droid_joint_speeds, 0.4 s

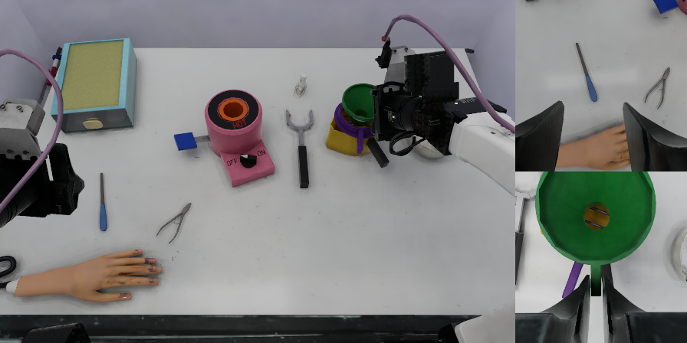R joints 10 95 67 -19 -1 -1, 419 -230 131, 69 13 -71, 19 -98 1, 9. L joints 7 46 51 -42 10 8, 248 319 219, 81 -6 -58, -8 -100 -1, 55. Camera -35 16 727, 51 -1 -86, -1 -100 1

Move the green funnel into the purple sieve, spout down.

[0.00, 0.00, -0.01, 0.01, 0.00, 0.00, 1.00, 0.00, 0.00, 0.00, 0.00, 0.00, 0.00, 0.41]
